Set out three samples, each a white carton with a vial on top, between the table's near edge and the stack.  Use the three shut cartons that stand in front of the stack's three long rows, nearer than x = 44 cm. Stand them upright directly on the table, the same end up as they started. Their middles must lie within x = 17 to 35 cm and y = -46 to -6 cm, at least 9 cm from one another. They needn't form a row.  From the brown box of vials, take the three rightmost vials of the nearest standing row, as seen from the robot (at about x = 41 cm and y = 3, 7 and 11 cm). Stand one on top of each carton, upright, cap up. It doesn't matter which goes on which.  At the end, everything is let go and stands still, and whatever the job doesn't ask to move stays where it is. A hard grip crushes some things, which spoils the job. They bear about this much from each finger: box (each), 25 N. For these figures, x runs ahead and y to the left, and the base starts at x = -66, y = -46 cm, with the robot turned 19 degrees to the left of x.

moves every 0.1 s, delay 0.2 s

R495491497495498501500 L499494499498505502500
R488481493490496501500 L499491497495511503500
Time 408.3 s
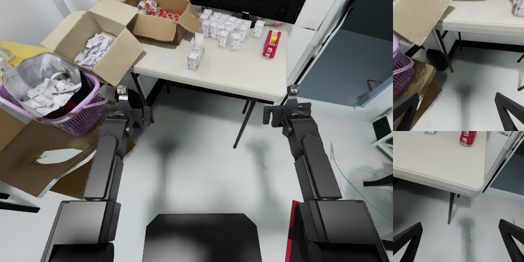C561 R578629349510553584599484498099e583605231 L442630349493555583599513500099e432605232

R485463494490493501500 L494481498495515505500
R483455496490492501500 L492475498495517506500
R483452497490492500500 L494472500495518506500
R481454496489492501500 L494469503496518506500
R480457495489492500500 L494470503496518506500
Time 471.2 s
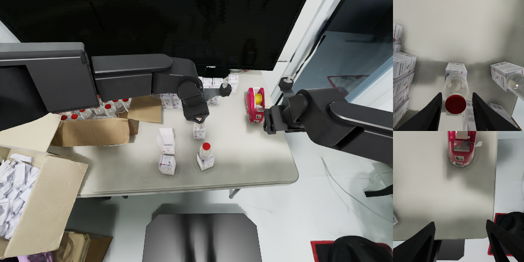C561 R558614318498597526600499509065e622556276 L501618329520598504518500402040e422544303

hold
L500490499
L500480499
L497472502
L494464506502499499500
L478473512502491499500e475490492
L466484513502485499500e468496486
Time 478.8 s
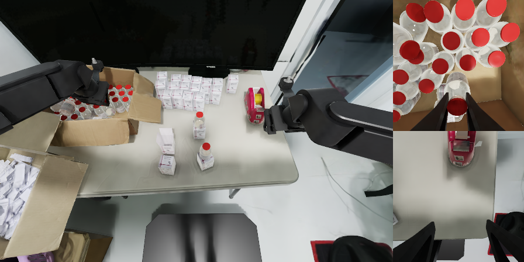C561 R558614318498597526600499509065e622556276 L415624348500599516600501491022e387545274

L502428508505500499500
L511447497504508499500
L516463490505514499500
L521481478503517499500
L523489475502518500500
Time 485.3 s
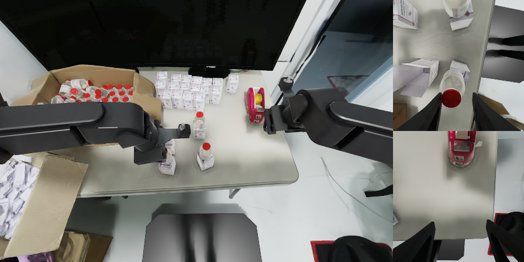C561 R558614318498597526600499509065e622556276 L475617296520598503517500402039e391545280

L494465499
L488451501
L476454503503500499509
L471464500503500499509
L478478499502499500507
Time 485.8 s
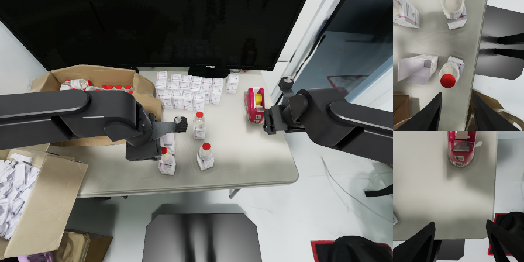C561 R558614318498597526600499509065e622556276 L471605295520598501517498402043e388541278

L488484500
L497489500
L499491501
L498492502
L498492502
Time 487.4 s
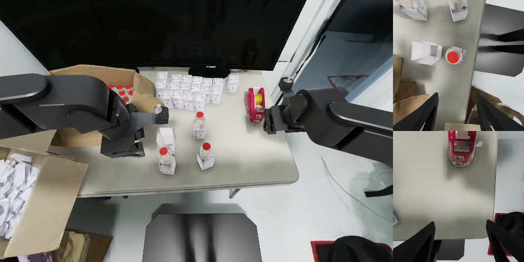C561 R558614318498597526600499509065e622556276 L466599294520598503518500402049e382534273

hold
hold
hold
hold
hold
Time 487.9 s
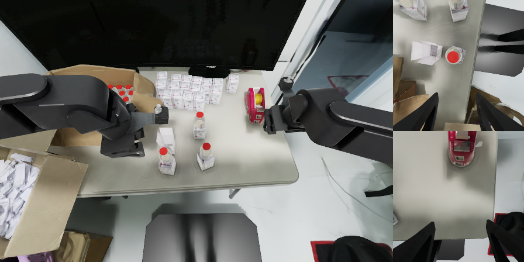C561 R558614318498597526600499509065e622556276 L466599294520598503518499402049e382534273

hold
hold
hold
hold
hold
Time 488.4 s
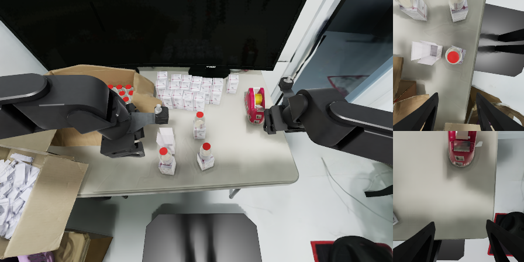C561 R558614318498597526600499509065e622556276 L466599294520598503518499402049e382534273

done
